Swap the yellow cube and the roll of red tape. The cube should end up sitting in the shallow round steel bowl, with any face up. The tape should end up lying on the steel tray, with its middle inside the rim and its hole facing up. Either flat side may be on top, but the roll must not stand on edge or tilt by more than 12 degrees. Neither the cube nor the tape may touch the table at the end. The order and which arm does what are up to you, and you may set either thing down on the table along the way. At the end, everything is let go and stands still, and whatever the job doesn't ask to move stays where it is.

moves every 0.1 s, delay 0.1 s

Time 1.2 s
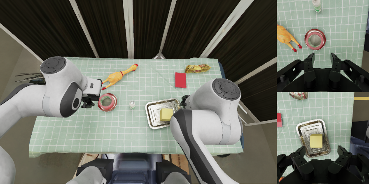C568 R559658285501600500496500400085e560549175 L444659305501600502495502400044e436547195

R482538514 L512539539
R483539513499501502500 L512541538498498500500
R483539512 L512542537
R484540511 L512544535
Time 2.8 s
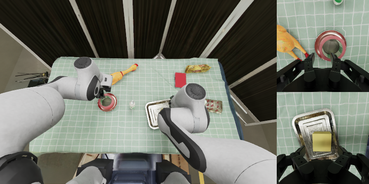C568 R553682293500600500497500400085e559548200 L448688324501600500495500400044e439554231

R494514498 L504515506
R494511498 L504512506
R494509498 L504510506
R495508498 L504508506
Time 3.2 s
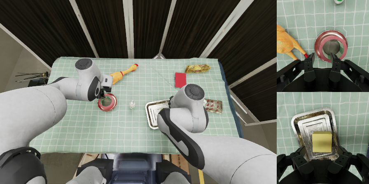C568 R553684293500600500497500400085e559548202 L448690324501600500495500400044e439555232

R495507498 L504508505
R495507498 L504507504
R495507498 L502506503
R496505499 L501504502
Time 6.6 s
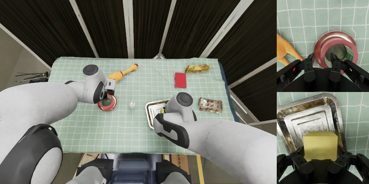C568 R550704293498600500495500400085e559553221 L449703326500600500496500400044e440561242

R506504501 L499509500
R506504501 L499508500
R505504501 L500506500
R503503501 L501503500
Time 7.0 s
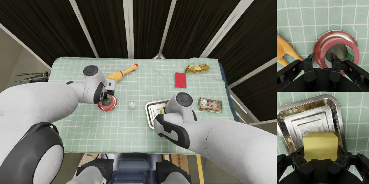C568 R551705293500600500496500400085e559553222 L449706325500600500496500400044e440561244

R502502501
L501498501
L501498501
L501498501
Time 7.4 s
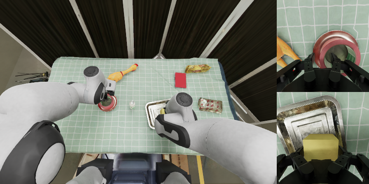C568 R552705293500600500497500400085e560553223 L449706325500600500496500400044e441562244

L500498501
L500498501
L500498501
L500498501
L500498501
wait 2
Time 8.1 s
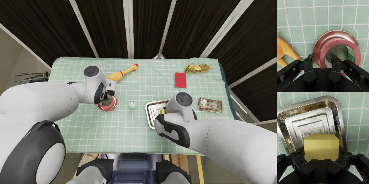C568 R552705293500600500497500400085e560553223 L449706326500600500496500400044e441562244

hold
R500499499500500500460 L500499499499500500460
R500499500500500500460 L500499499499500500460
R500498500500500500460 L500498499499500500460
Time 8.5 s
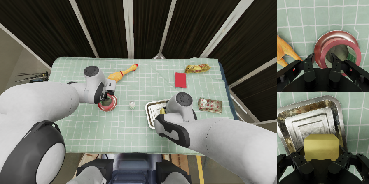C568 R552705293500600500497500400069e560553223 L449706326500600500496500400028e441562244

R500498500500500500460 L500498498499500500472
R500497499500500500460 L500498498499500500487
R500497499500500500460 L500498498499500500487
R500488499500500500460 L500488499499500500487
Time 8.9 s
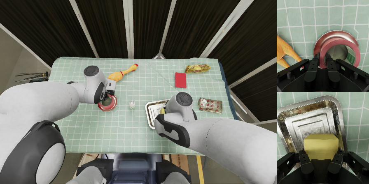C568 R552705293500600500497500400057e560553222 L449706326500600500496500400013e441561243

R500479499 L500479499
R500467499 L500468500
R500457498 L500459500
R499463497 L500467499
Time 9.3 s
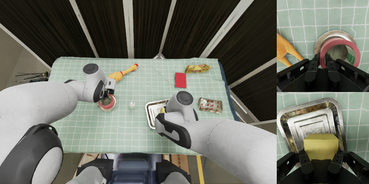C568 R552701294501600500497500400057e560552219 L449700326499600499496499400013e440560241

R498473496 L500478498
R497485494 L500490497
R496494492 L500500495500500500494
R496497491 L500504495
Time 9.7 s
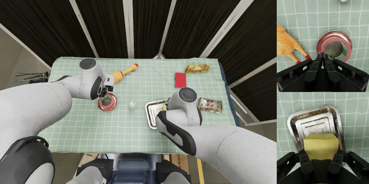C568 R553694295502600501497501400057e559550213 L449693327499600500496500400001e440557237

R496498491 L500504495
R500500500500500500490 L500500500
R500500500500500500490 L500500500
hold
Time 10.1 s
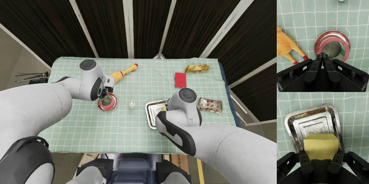C568 R552695294501600500496500400057e559550213 L449694325499600498496498400001e440557236

hold
L500499502500500500540
L500500502500500500540
L500500503500500500540
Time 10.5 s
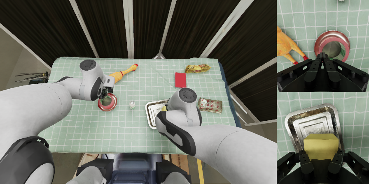C568 R552695294501600500495500400057e559550213 L449694325499600498496498400014e440557236

L500501503500500500529
L501505506501500500517
L501510508501500500505
L501517509
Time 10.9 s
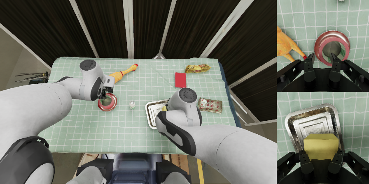C568 R552695294501600500495500400057e559550213 L449695325499600499496499400043e440557237

L501523509501500499500
L501526509
L501526509
L501523508
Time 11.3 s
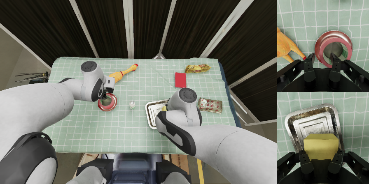C568 R552695294501600500495500400057e559550213 L449699325499600499496499400043e440558239

L501519508
L501517508
L501516507
L500516507
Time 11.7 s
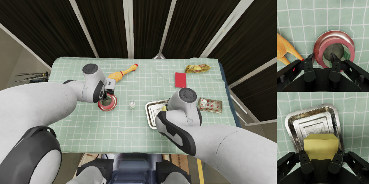C568 R552695294501600500495500400057e559550213 L449702325499600499496499400043e441560242

L500514507
L500511507
L500509507
L500507507
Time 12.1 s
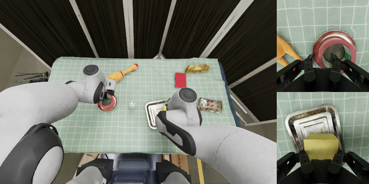C568 R552695294501600500495500400057e559550213 L449704325499600499496499400043e441561243

L500507508
L500507508
L500507507
L500506506
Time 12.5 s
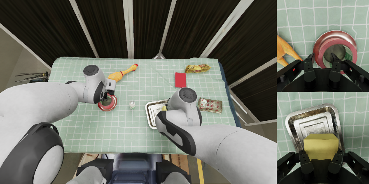C568 R552695294501600500495500400057e559550213 L449705326500600499496499400043e441561244

L500504505
L500501504
L500499502
L500498500
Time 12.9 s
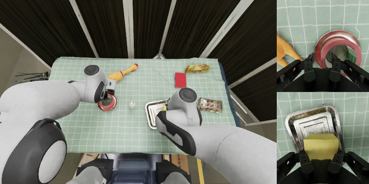C568 R552695294501600500495500400057e559550213 L449706327500600499496499400043e441562245

L501498499
L501498498
L501498498
L501498498
L501498498
L501498498
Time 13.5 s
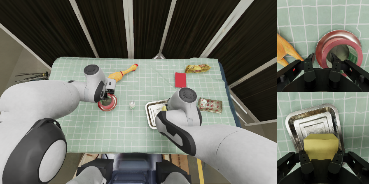C568 R552695294501600500496500400057e559550213 L449706327500600500497500400043e441563245

L501498498
L501498498
L500498499500500500460
L500498501500500500460
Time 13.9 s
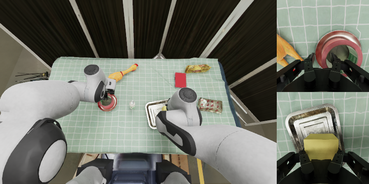C568 R553695294501600500496500400057e559550213 L449706327500600500496500400043e441563245

L499497501501500500460
L499497501500500500472
L499496501500500500486
L500496501500500500486
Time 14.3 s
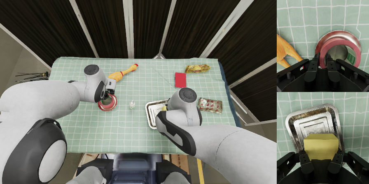C568 R553695294501600500496500400057e559550213 L449706328500600500496500400014e441562245

L500487501500500500486
L500478501
L500467500
L499457499
L499464499
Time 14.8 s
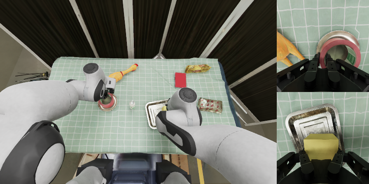C568 R553695294501600500496500400057e559550213 L449699328500600500496500400014e440560242

L499475498
L499487497
L499496496
L499499495
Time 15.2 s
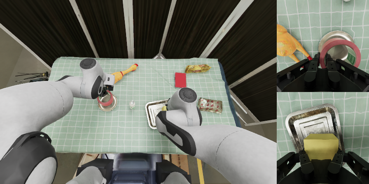C568 R553695294501600500496500400057e559550213 L449695329500600500496500400014e440558238

L499499495
L499499496
L500499497
L500499498
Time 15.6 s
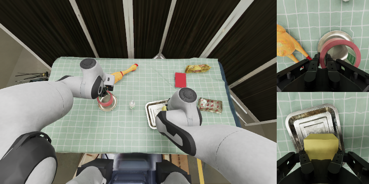C568 R553695294501600500496500400057e559550213 L449695328500600500496500400014e440558238

L500498498
L500498499
L500498499
L500498499
L500498499
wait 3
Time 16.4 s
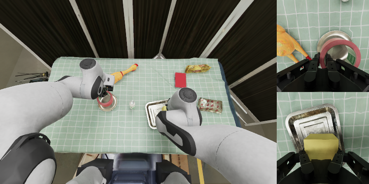C568 R553695294501600500496500400057e560550213 L449694328500600500496500400014e440557237

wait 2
R502493500 L500491501
R504486500 L501482501
R512479496 L503468501
R520474493 L506457501
R528475489 L511451501
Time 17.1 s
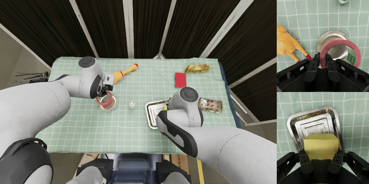C568 R556690295502600501495501400057e560549209 L450687327500600499496499400014e440555232

R532479486 L515450501
R533486482 L523454500
R531491481 L529460499
R529495481 L537469498
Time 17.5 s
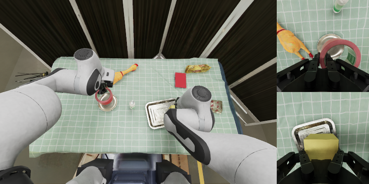C568 R566686292502600501495501400057e561548203 L455673325500600500494500400014e440552224

R528497482 L543477497
R527498483 L547485497
R527498483 L549491497
R526498484 L549496498
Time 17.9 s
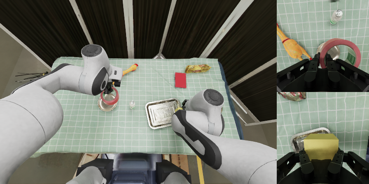C568 R575686288502600501494501400057e562548200 L469668322500600500494500400014e442550220

R525498485 L549498498
R524498485 L549499498
R523498486 L549500499
R521499486 L550501500
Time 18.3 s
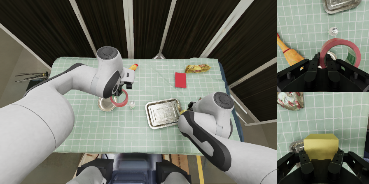C568 R583686286502600500494501400057e564547198 L483667319501600500494500400014e444550219

R521499487 L550502501
R519499487 L551504502
R519498488 L552506503
R518498488 L552507504
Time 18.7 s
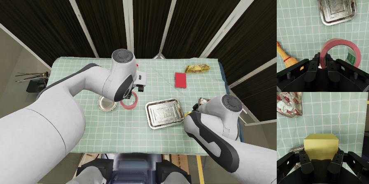C568 R588686283502600500494500400057e564547197 L495665315501600500494500400014e446551219

R517498488 L552508505
R516498489 L552508506
R515499489 L552508506500498502490
R514499489 L552508506500498502490
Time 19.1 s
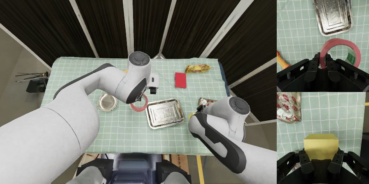C568 R594685281502600500494500400057e565547197 L511665312502600499495499400014e450552222

R513499490 L552508506501498503490
R512499490 L552509506501498503490
R512499491 L553510506501498503490
R511498491 L552514506501498503490
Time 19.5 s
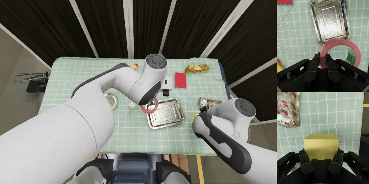C568 R598686280502600500494500400057e566547196 L523665310502600499495499400014e454554225

R510498492 L552518506501498503490
R509498492 L549525507501498503490
R508498493 L548531507501498503490
R508498493 L543539508501498502490
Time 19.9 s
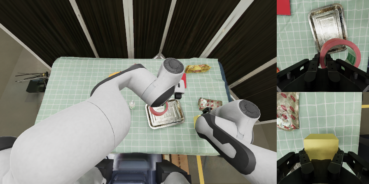C568 R601686278502600500494500400057e566547196 L538670307501600499495499400014e460558231

R507499494 L540544509
R507499494 L536550511
R506498495 L532553512503498501490
R505498495 L527556513503498501490
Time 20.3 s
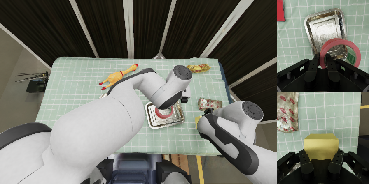C568 R603686278502600500494500400057e566547196 L544679305501600497495497400014e464563236

R504498496 L523556514503498501490
R503498497 L518544515503498501490
R503498497 L515540516504499501490
R503498497 L513535516504499501490
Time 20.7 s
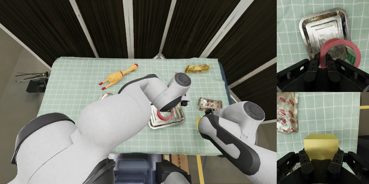C568 R604686277502600500494500400057e567547196 L548692305500600496495496400014e469568242

R503498497 L512533515505499501490
R502498497 L511531514505498501490
R502498498 L511529513505498501490
R502498498 L510527513504498501490
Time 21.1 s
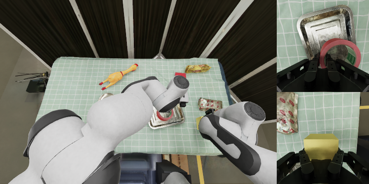C568 R604686277502600500494500400057e567547196 L548698305500600496495496400014e471571244

R501498498 L510524513504499501490
R500499498 L510523514504499501490
R499499498 L510523514504499501490
R498500498 L510523513505499501490
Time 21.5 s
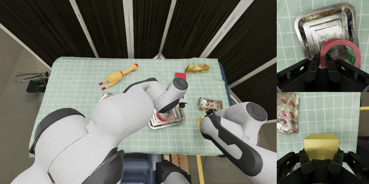C568 R605685277502600500496501400057e567547195 L549701306500600496495496400014e472573246

R498501499 L509521513505499501490
R498501499 L509519512505499501490
L509516512504499501490
L509514512504499500490
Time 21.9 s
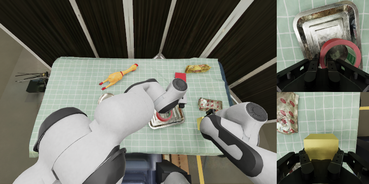C568 R605685276502600500496500400057e567547195 L549703305500600496495496400014e473574246

L509513513504499500490
L509513513504499500490
L508513510504499501490
L506510507
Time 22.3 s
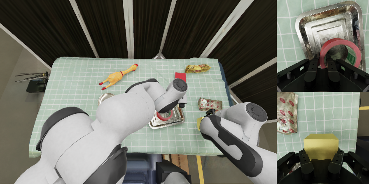C568 R605685276502600500496500400057e567547195 L550705308500600499496499400014e474575247

L504506503
L502501501
hold
L497498500
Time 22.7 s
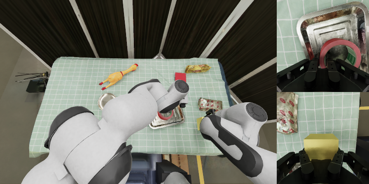C568 R605685276502600500496500400057e567547195 L552707309500600500496500400014e476577248

L497498500
L497498500
L497498499
L497498499
L497498499
L497498499
L497498499
R501500501 L498498500499500500530
L499498500499500500530
L499498500499500500530
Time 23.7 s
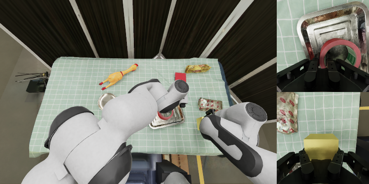C568 R605685276502600500496500400057e567547195 L551707309500600501496500400029e476577248

L500497499499500500521
L499492497499500500509
L499487495
R500491501 L498479494
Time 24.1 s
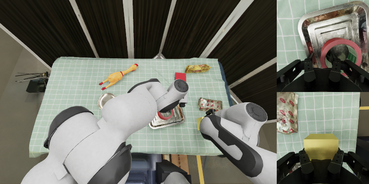C568 R605685276502600500496500400057e567547194 L551706310500600501497501400044e475577247

R499482502 L497473493
R494469503 L495463491
R490458504 L494455489
R481455506 L488451487
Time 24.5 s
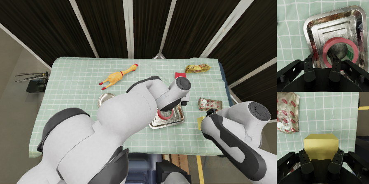C568 R604680277501600500496500400057e565547190 L551697311499600503497503400044e473573245

R473456507 L483450486497500499500
R463465509 L474454485496501499500
R457474510499502500490 L468459485496501499500
R454484512 L461467485496502499500
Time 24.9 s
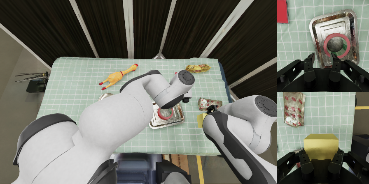C568 R593667279501600501498501400057e562548180 L545682311499600504498503400044e467565238

R454491512 L457472485496502499500
R454496513 L454478484496502499500
R454498513 L453482484496502499500
R454499513 L452486484496502499500
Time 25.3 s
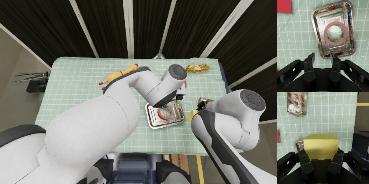C568 R579666283500600502498502400057e561548178 L531675311498600503498503400044e460559232

R454499513 L451489484496502498500
R454499514 L451491485496502498500
R454500514 L451493487497502498500
R454501515498502500490 L451493488498502498500
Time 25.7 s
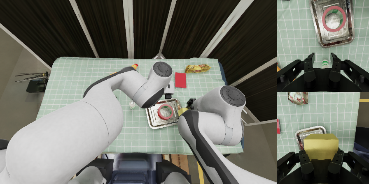C568 R565665286500600502498502400057e560548178 L516672310497600501498501400044e454554226

R453503516498502500490 L453494489498502497500
R453504517497502500490 L454494490498502497500
R453506518497503500490 L454494491499502496500
R452507519497503500490 L455494491499501496500
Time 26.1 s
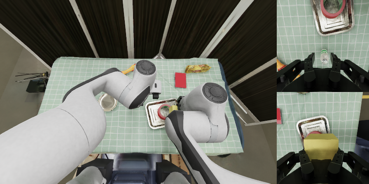C568 R554664288500600503499503400057e559548180 L503671309497600500498500400044e449552221

R451508520497503500490 L455494491500501496500
R450508520497503500490 L455494492500502496500
R450508520497503500490 L456494492500502496500
R449508520497502500490 L456494492500502496500
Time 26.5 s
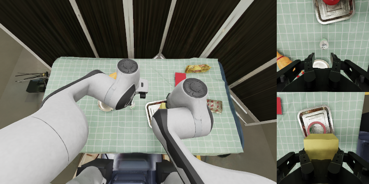C568 R540664291500600503498503400057e558548185 L488670309497600500498500400044e445549215

R449508520497502500490 L456494492500502496500
R449508520497503500490 L457494493500502496500
R448509520497503501490 L457494493500502496500
R448509520497503500490 L458494493500501496500
